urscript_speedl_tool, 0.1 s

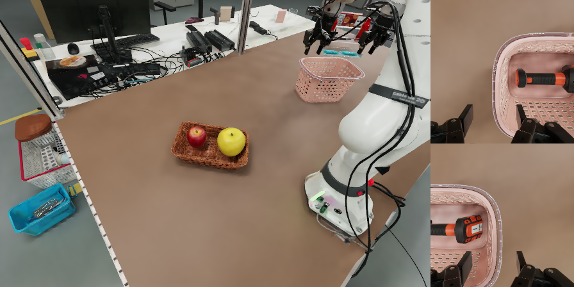R 793 425 1040, 0 100 0, 99 0 16, 60. L 502 425 991, 0 100 0, 99 0 16, 60. Camera 671, 6 75 66, 100 -8 0

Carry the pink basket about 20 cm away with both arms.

speedl(in_tool([0.000, 0.000, 0.000, 0.00, 0.00, 0.00]), a=5) # right
rq_move(81) # right
speedl(in_tool([-0.002, -0.002, 0.013, 0.02, 0.01, -0.02]), a=5) # left
rq_move(81) # left
